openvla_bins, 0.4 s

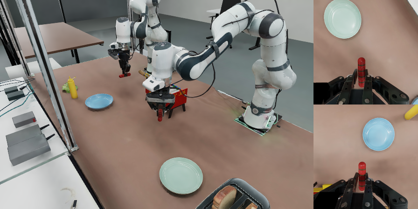R -218 -210 1366, -5 84 55, -55 -48 69, 21. L 18 44 999, -1 80 60, -100 -4 3, 21. Camera 806, 0 -84 -55

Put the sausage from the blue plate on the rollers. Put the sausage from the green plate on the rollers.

156 107 134 128 125 124 0 127 96 144 128 145 138 0
